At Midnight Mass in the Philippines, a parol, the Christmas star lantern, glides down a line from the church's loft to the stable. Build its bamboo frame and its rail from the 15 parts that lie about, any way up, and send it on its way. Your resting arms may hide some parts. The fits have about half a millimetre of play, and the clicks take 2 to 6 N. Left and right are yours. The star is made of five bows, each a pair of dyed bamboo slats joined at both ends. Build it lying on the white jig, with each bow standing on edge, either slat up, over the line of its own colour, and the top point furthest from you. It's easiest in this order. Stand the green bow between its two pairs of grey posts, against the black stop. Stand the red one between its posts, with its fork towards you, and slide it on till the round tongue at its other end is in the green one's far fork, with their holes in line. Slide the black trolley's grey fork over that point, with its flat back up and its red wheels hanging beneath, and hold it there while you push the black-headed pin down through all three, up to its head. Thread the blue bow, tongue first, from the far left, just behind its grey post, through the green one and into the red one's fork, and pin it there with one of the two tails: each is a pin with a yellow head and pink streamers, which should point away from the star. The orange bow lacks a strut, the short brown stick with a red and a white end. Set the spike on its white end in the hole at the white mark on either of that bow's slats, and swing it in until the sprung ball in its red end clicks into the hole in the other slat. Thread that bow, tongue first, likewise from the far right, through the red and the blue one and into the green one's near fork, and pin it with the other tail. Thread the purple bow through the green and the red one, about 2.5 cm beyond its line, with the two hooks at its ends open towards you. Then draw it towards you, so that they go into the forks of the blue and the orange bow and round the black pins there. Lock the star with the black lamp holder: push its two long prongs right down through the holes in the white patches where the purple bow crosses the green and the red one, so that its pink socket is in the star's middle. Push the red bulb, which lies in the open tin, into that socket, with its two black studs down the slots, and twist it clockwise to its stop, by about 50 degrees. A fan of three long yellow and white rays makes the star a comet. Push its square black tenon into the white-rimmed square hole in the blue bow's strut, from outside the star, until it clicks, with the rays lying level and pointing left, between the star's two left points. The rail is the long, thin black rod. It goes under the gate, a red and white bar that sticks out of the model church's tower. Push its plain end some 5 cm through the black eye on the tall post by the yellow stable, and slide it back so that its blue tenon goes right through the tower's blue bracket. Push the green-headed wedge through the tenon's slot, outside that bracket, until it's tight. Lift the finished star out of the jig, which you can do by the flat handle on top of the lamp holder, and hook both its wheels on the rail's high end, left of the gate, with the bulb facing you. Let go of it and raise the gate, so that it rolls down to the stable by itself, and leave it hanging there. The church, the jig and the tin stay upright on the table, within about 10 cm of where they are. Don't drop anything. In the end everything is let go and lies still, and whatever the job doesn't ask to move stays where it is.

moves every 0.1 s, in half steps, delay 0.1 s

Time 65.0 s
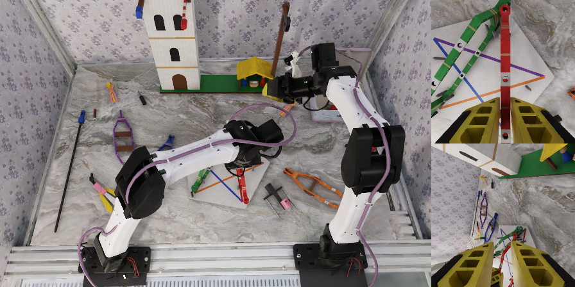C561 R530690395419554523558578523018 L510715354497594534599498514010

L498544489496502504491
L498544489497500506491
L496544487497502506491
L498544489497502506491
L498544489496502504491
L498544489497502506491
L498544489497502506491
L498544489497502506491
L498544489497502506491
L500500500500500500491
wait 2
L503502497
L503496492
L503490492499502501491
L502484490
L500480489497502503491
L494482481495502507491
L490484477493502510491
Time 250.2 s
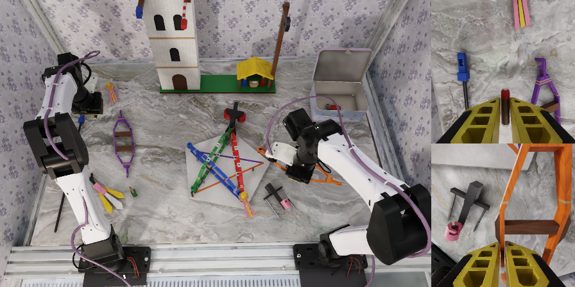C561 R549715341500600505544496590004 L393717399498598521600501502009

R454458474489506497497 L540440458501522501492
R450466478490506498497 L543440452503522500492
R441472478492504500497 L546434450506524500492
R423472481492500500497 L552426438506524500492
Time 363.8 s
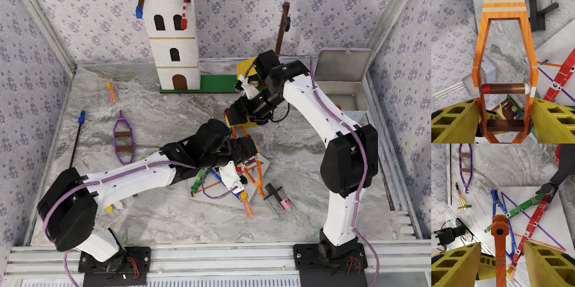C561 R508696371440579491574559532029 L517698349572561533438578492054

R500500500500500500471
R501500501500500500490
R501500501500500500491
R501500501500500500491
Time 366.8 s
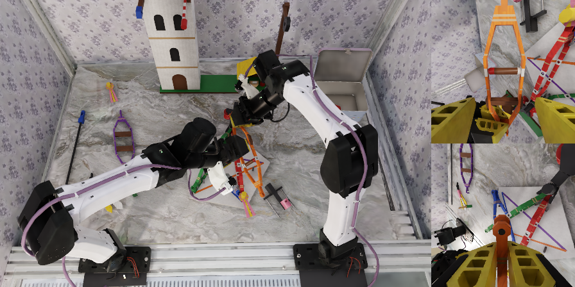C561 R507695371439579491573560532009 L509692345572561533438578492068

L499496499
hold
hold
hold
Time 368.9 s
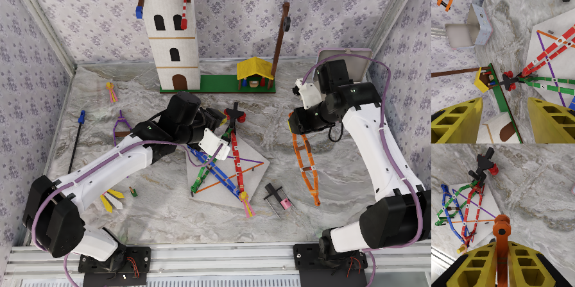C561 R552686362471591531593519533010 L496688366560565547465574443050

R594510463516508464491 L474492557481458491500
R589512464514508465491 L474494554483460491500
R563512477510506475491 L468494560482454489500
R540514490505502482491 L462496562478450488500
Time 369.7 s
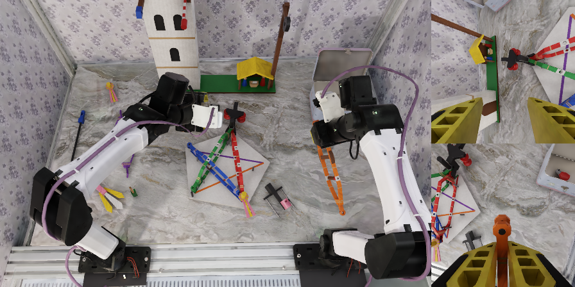C561 R564686356485591539595503530010 L484685381548568556500564423050

R513510502502500493491 L450506567479442484500
R510502505 L452506569481442482500
R505498506 L452510572481440482500
R501496504 L450514573482440481500
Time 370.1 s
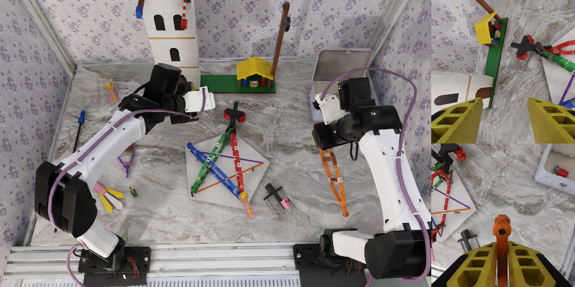C561 R565687356488592538595500530010 L477686389540570560525555420050

L447518573484440482500
L447522573485440481500
L446522571487440480500
L446522571488440481500
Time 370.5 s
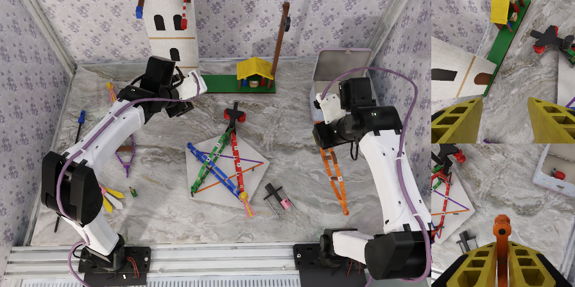C561 R566687357489591539596499530010 L469690397530572562549544425050

L442522570490438480500
L442522570492438480500
L438524568492438480500
L435524568494438481500
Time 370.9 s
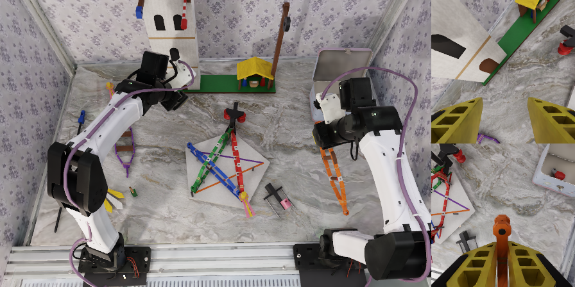C561 R566687357489591539596499530010 L461694405520574564571534438050

L435524568495438480500
L432526565497438481500
L431526561498438480500
L430528559498438480500
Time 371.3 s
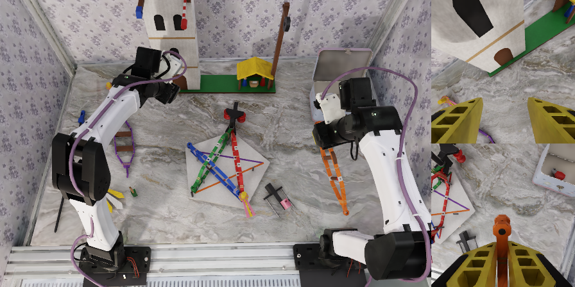C561 R566687357489591539596499530010 L451698412510576565587524458050

L427528559501438480500
L427528559502438482500
L425528558502438482500
L424526559505438482500
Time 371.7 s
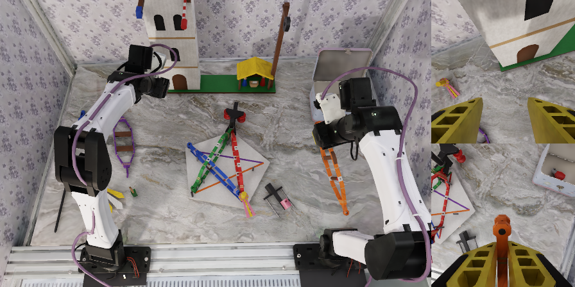C561 R566687357489591539596499530010 L441702418501577564597514481050

L421528556506436483500
L419530550506436483500
L417532549506436483500
L416532547508436485500
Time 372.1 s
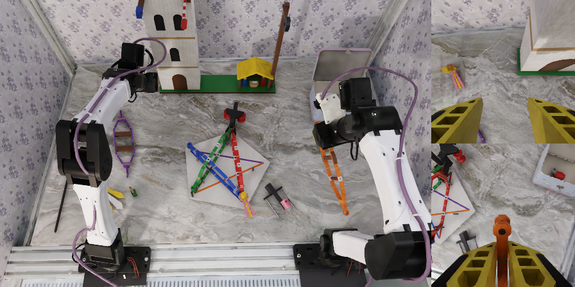C561 R566687357489591539596499530010 L430707423491578562600505508050

L413532544511436485500
L413536539509436486500
L412538537511436485500
L411536539512436486500
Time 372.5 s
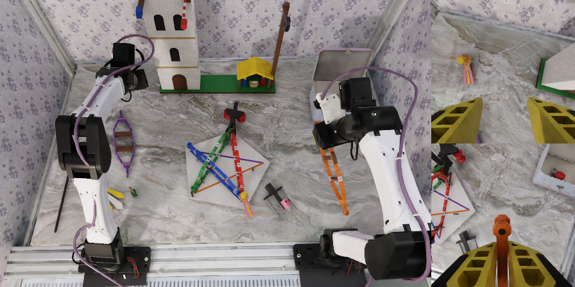C561 R566687357489591539596499530010 L418712427482578559594496534050

L414534533513440488500
L422530531513446491500
L434526526513452493500
L454516526511464498500
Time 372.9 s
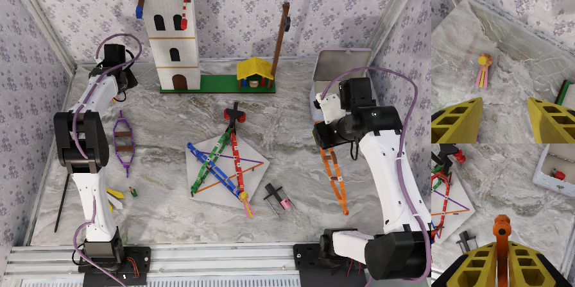C561 R566687357489591539596499530010 L407717428474579555583488555050

L461514525511468500500
L462512527511472500500
L459516524510472502500
L458518522508474503500
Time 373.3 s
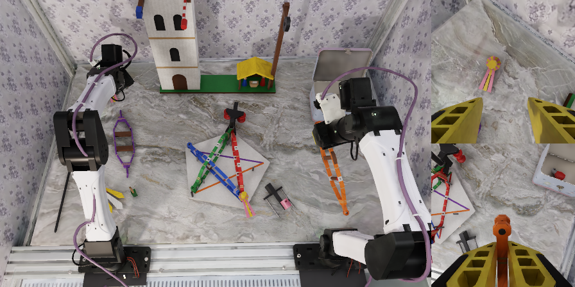C561 R566687357489591539596499530010 L404718429471579554577485562050

L459516521508474503500
L464514523508476503500
L465514521508478503500
L467514520508478503500
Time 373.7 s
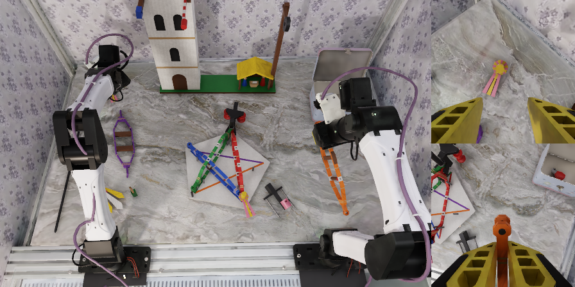C561 R566687357489591539596499530010 L401719429469579553572482567050

L471514519507482505500
L475512520507484507500
L479510519507486507500
L481508520507488507500
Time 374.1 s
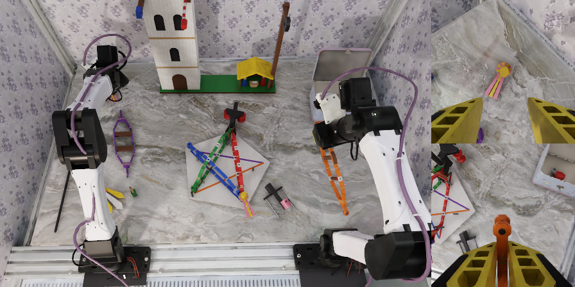C561 R566687357489591539596499530010 L400720429468579552570482570050

L481508520507488507500
L481508520505488509500
L484506518504490507500
L490502512504494504500
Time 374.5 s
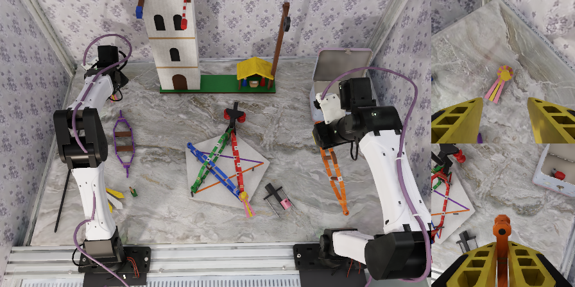C561 R566687357489591539596499530010 L398721431465578552567483572050

L495496507
L498494504
L501496501
hold
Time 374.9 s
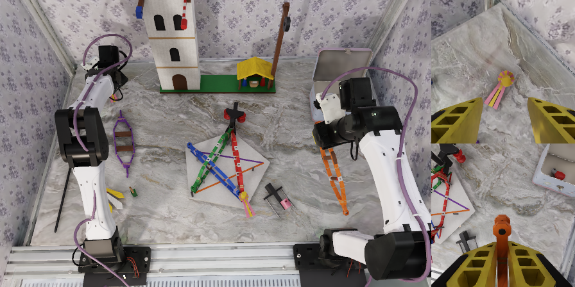C561 R566687357489591539596499530010 L397721432463576553566482573050

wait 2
L494510511500500500500
L486520523
L485524525500500503500
L482532519
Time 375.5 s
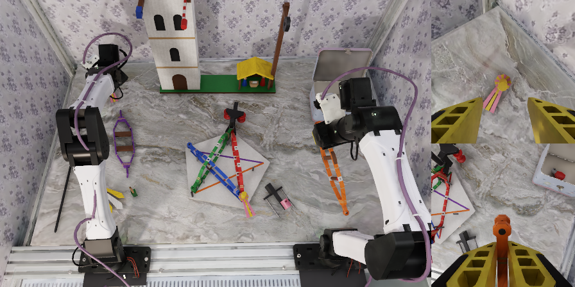C561 R566687357489591539596499530010 L396722435462575554566481573050

L482532513
L484524515
L487518512
L488516508
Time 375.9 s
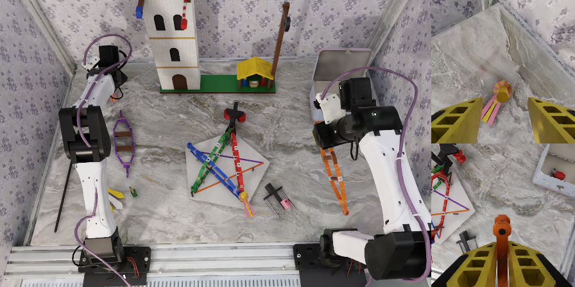C561 R566687357489591539596499530010 L394726437462576553565481573050

L488518508
L488520508
L488522508
L490520507
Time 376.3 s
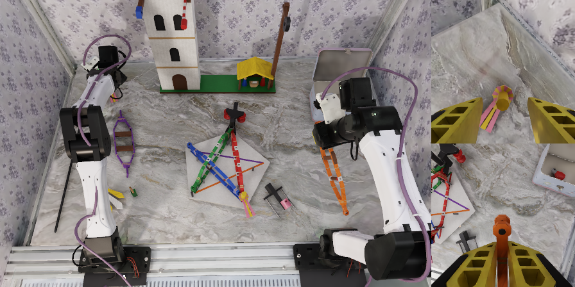C561 R566687357489591539596499530010 L393727438461576553565481574050

L493514504
L496510501
L496506501
L497508500
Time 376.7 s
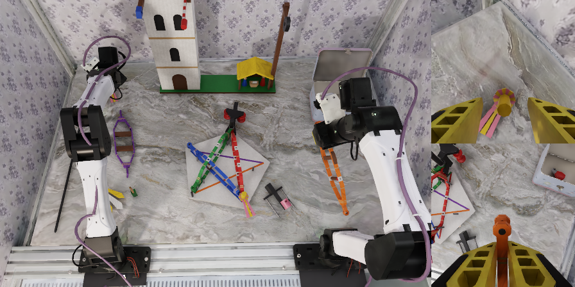C561 R566687357489591539596499530010 L393728439461575553565481574050

L497508500
L497508500
L500508500
L503508500
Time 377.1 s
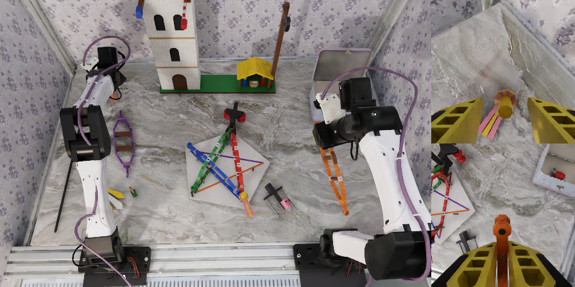C561 R566687357489591539596499530010 L392729439461576553566483573050

L503504500
hold
hold
hold
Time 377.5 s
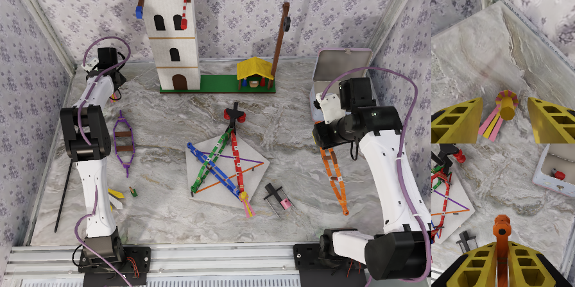C561 R566687357489591539596499530010 L392729438461576552566483573050

hold
L503500500500498497460
L503500500500498497460
L501500501500498497468
L501500499499498499486
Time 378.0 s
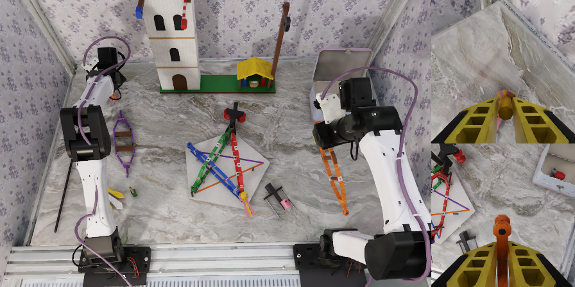C561 R566687357489591539596499530010 L392729439462576553566483573014

L501502499499498499487
L502502496499498499487
L500504494
L500504494
L500504494
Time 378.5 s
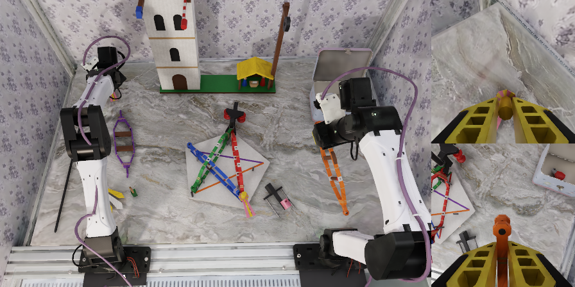C561 R566687357489591539596499530010 L392729439462575553566482573014

L500504494
L500504494
L500504494
L502502496
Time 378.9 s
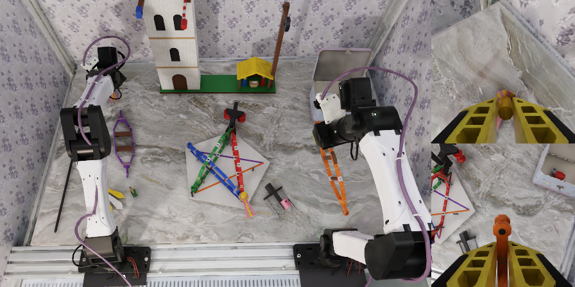C561 R566687357489591539596499530010 L392729439462576553566482573014

L502502496
hold
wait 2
R502506509494512505491 L504472496
R504512516488522508491 L510442493497502500490
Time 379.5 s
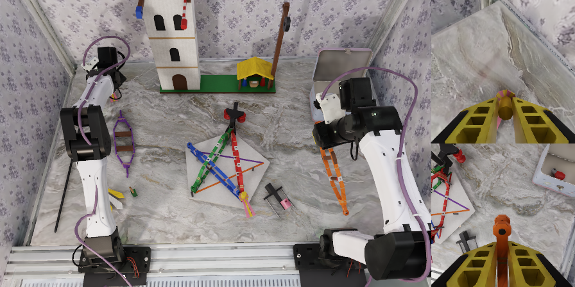C561 R566687357489591539596499529010 L392729439462576552566483573014

R505514520487526509491 L510430496
R506514524487530509491 L533424491499508501490
R507508526490532509491 L560428486501512501490
R507506529490534509491 L586430478499518501490
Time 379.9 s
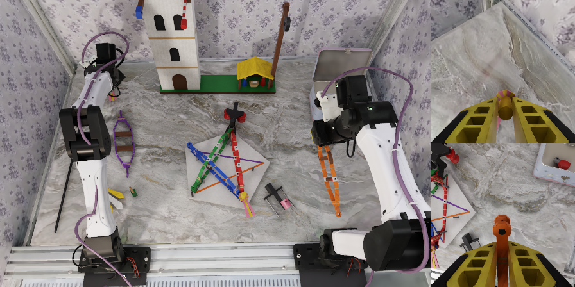C561 R566690359489593534598505518010 L394726437463579549566486574014

R508504523493528507491 L580428484501516501490
R510506523490528507491 L579426482503516503490
R510508523490530507491 L575432472501516501490
R512510527487534507491 L578436461500518503490
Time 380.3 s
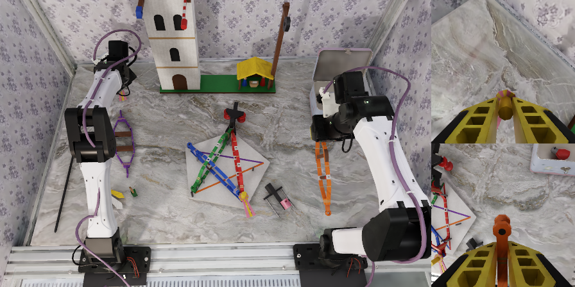C561 R566692361489594532599509505010 L406722434467580550572487568014

R512510522490528504491 L565440470500516503490
R512510522490528504491 L568436470503516503490
R512510522490530504491 L569438466501516501490
R513514526488534505491 L577440454498520504490
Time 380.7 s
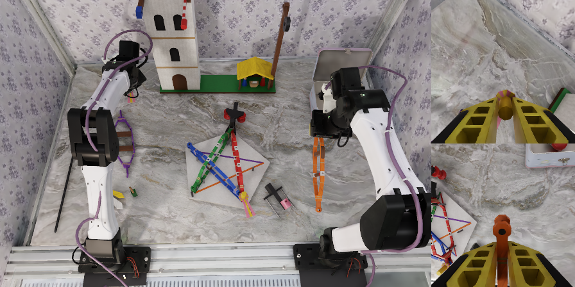C561 R566694364491595529599512493010 L416719429470582550577490563014

R512512522490528504491 L562440464500516503490
R513514520490530504491 L564440460501518504490
R513512523490532504491 L561444454500518503490
R515516525488534505491 L569446442498520504490
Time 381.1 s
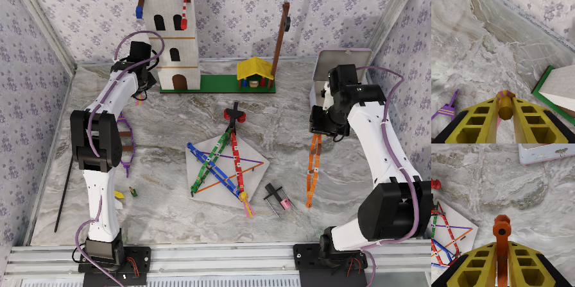C561 R567696367492596525597514480010 L426715423474583549581492558014

R513514520490528504491 L560448456500518503490
R513516518489530502491 L560446453501520504490
R513516520489532502491 L557450447498520504490
R513520523487534504491 L562452432497522506490
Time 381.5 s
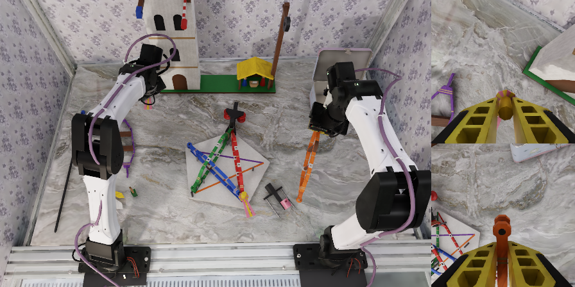C561 R567698369492597522593515467010 L436713416477584549585493551014

R512518516489528502491 L552452447498520504490
R514520515487530501491 L551452443498520504490
R513518518487532501491 L548456440497522506490
R515522522486536502491 L554460423495524507490
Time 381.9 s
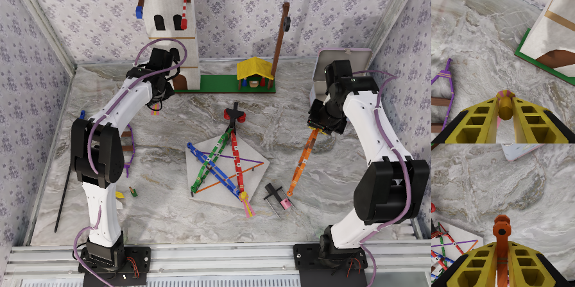C561 R568701372493598519588515455010 L444710409480585548589496545014

R514522515487530501491 L546460438497522506490
R515524511486530499491 L544460435498522507490
R515522511486532499491 L538462432498522507490
R516526515484534501491 L542464415495524507490
